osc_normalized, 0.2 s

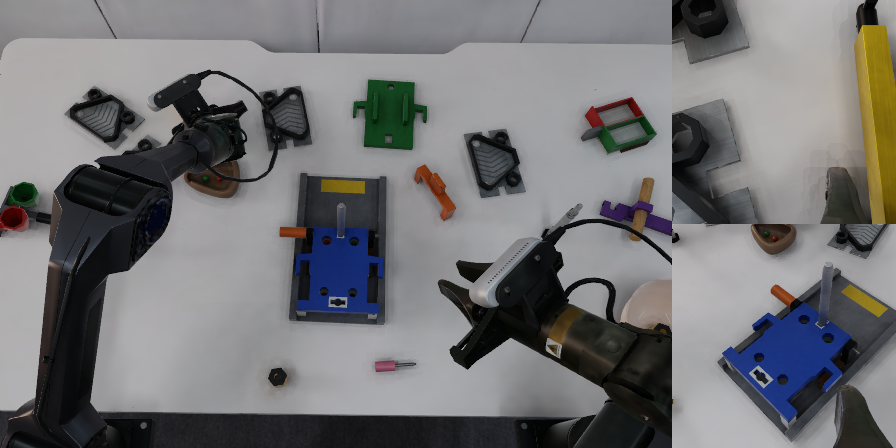R 180 -143 250, 56 58 -59, 68 -73 -5, 26. L 537 247 20, 55 40 -73, 60 -80 1, 38. Camera -1 1 858, 38 0 -92, -1 -100 0

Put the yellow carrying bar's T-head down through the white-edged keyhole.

[0.000, 0.000, 0.000, 0.000, 0.000, 0.000, 0.48, 0.000, 0.005, 0.000, 0.000, 0.000, 0.000, 0.24]
